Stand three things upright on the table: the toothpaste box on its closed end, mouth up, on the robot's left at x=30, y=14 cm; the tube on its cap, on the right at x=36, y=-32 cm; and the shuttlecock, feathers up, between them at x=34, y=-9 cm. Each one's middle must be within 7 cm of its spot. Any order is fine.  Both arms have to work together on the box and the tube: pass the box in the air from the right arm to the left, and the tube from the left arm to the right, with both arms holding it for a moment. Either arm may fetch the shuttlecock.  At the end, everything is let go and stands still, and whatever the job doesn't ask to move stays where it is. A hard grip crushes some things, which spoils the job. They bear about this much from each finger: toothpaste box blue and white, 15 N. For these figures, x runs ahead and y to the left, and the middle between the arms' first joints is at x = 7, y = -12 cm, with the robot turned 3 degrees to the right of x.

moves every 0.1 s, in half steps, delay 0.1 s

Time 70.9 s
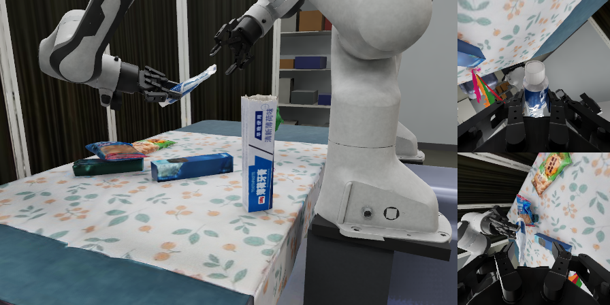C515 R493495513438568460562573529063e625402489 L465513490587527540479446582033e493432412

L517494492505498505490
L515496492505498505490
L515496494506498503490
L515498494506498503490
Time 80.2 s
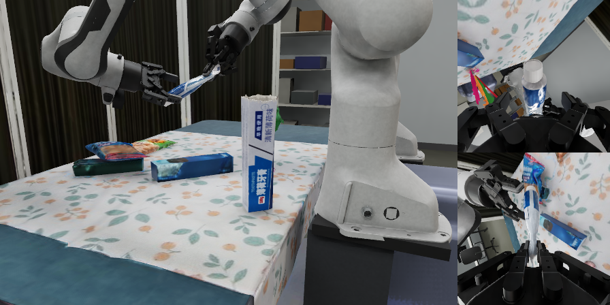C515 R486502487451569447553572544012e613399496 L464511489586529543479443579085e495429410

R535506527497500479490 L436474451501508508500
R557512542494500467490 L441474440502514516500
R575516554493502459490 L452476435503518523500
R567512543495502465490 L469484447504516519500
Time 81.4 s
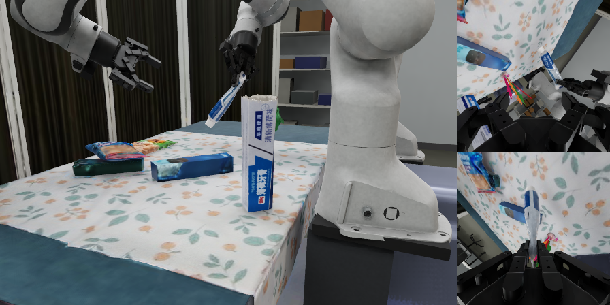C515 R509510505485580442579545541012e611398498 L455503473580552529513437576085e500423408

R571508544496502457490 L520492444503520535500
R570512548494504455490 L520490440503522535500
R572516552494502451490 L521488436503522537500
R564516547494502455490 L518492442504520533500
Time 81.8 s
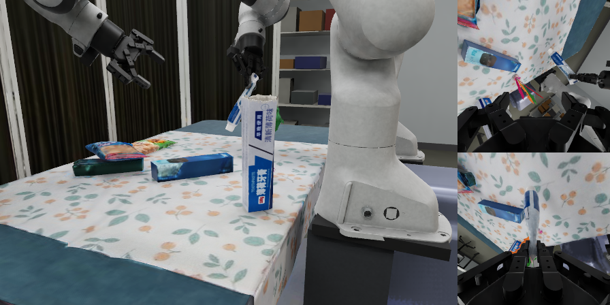C515 R519512512500581441586530541012e609398501 L456501468574563524530438572085e508416407

R566518551492502453490 L518490440504520533500
R570520554492502451490 L518490438503522535500
R560518546494502455490 L518492444502518529500
R557524544493504459490 L517492448503516527500
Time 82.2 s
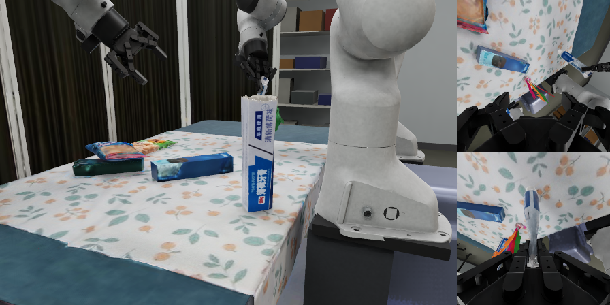C515 R528515519515578439590515541012e604398506 L456499463566573520544441568085e515410406

R551526539495504461490 L517494452501514522500
R546524532495502465490 L514500457501514520500
R539526527496502469490 L511502461500512516500
R531526522497502473490 L510504467498510512500
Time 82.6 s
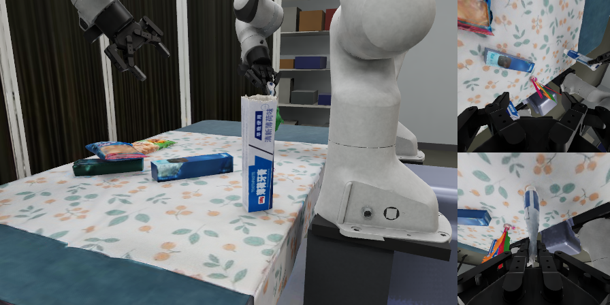C515 R534519524523574437592505539012e599398513 L458498460561577519552444564085e521407405

R526524518499500476490 L508504469499508510500
R522518515501500480490 L506504473499506508500
R517516512500500484490 L506504473499506508500
R515514512502502486490 L506502473497506508500
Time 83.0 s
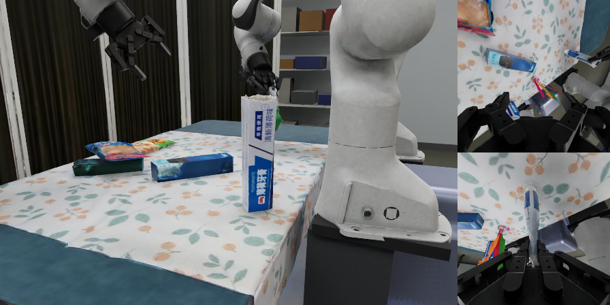C515 R536523525527571435592502540012e596399517 L458498460560578518553444564085e523406405

R515518512504502486490 L505502474497506506500
R515516512504502488490 L505502474497506506500
R515518512504502488490 L505502474497506506500
R515518512504502488490 L505502474497506506500
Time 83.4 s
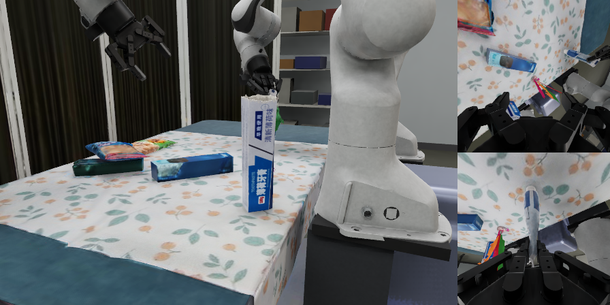C515 R535525525527571435592501540012e594400518 L458498460560578518553444564085e523406405

R515514510504502488490 L505502474497506506500
R515512510504500488490 L505502474497506506500
R515508510504500488490 L507500479499504506500
R515506510504500488490 L506500487
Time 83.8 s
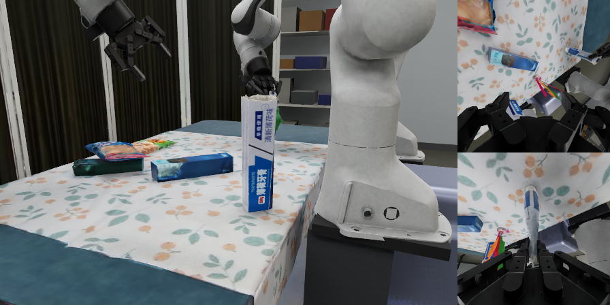C515 R535526525527571435592501539012e594400519 L458498457559579516556446563085e524406405

R515504510504500488490 L503500492
R515504510504500488490
R515504510504500488490
R515504510504500488490
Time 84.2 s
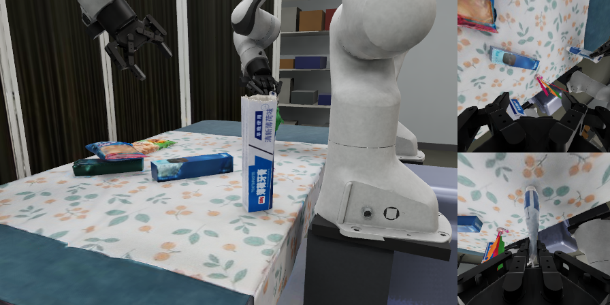C515 R535526525527571435592501540012e594400519 L459498457558580516556446563085e525405405

R515504510504502488490
R511502508503502490490
R507500505501502494490
R503498504
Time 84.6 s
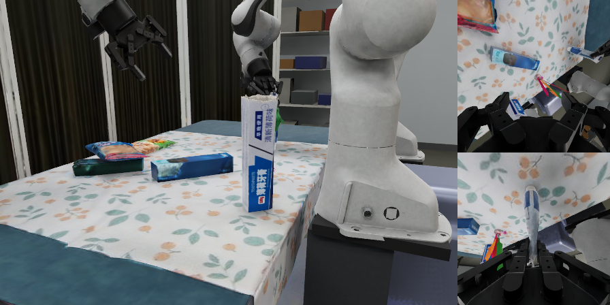C515 R537527526529571436592498539012e593400520 L459498456558580516557447563085e525405405

R503498504
R503498504
R503498504
R503498504
R504498503
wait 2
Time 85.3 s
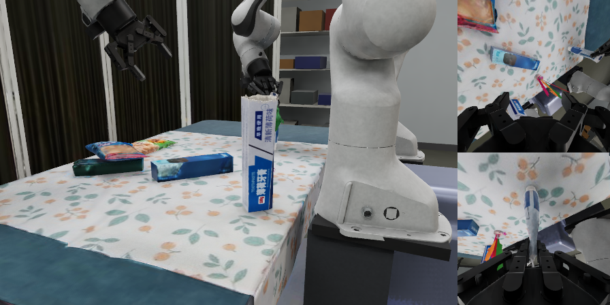C515 R537527526529571436592497539012e593400520 L459498456558580516557447563085e525405405

R502498498
R502496498
R502496498
R502496498498500498540
R502498498500500498540
R502498498500500498540
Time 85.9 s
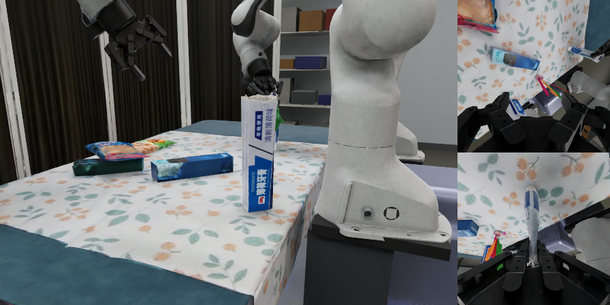C515 R537527526530571436592496539021e593400520 L459498456558580516557447563085e525405405

R502498498500498500540
R502498498500498500529
R502498498498498500517
R502500498498498500506
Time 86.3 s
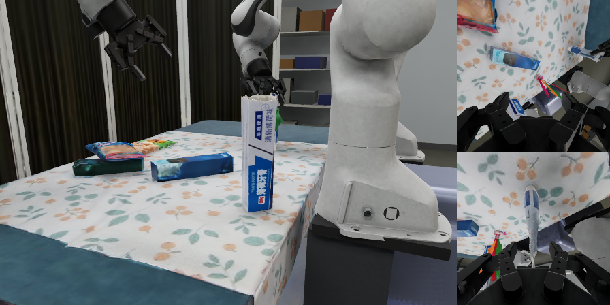C515 R537527526530571436592496539062e593400520 L459498456558580516557447563085e525405405

hold
hold
R504500499
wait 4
R500498502500500500523
R499496504500500500523
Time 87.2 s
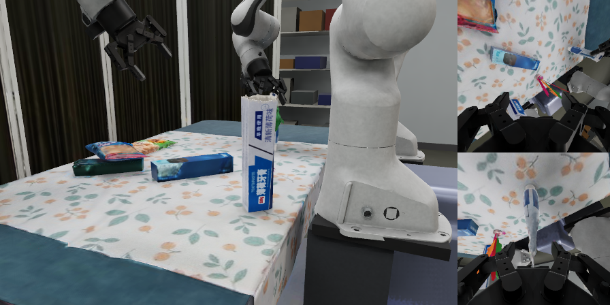C515 R537526526530571436592496539062e593400520 L459498456558580516557447563085e525405405

R494486513500500500523
R489476521500500500511
R481460536
R476448547
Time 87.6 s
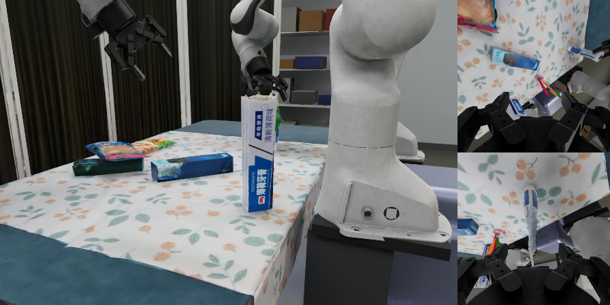C515 R536523530531571436592496540084e593400521 L459498456558580516557447563085e525405405

R473440553
R470438557
R472446547
R475456539
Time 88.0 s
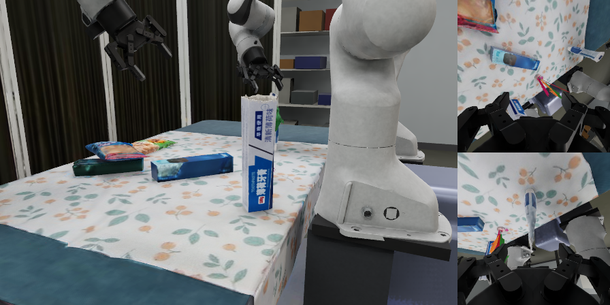C515 R533513538530571436592497539085e594400522 L459498456558580516557447563085e525405405

R481472524
R486484512
R492494503
R494498499
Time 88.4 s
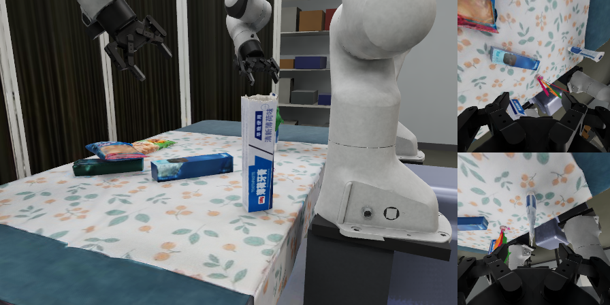C515 R531511541530571436592497539085e593401523 L459498456558580516557447563085e525405405

R496498497
R496498497
R497498496
R497498496
R497498496
R497498496
R497498496
R497498496
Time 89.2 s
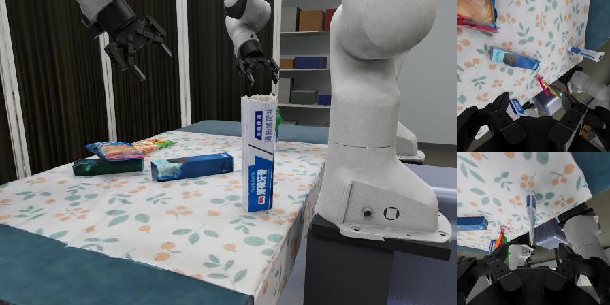C515 R531511541530571436592496539084e593401523 L459499456558580516557447563085e525405405

R496498497
R496498497
R497498496
R497498496
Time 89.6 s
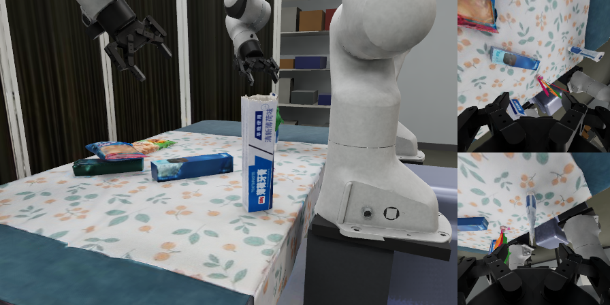C515 R531511541530571436592496539084e593401523 L459499456558580516557447563085e525405405

R497498496
R497498496
R497500496
R497500496
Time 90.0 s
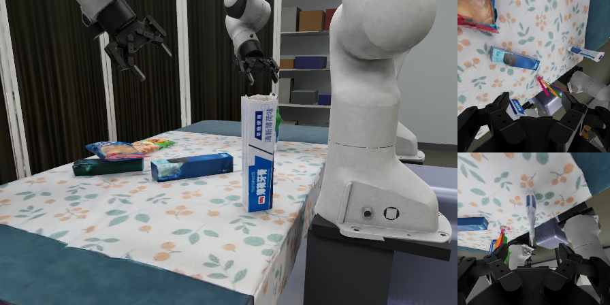C515 R531511541530571436592496539084e593401523 L459499456558580516557447563085e525405405

R497500496
R499500496
R498500498
hold
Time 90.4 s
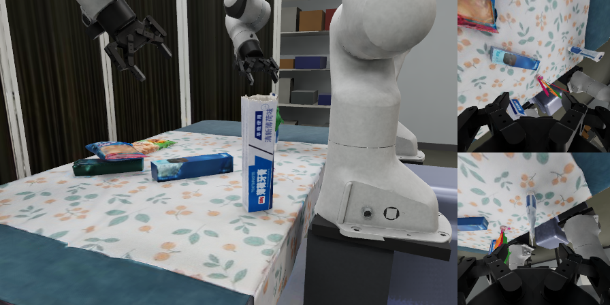C515 R531511541530571436592496539084e593401523 L459499456558580516557447563085e525405405

hold
hold
hold
hold
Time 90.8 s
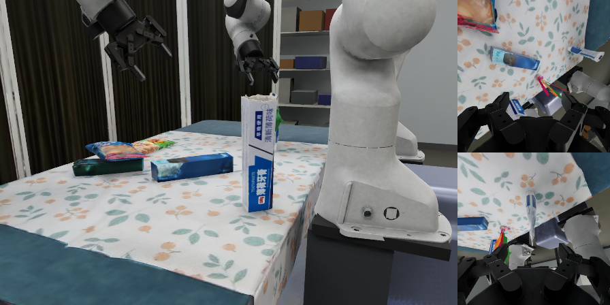C515 R531511541530571436592496539084e593401523 L459499456558580516557447563085e525405405

done
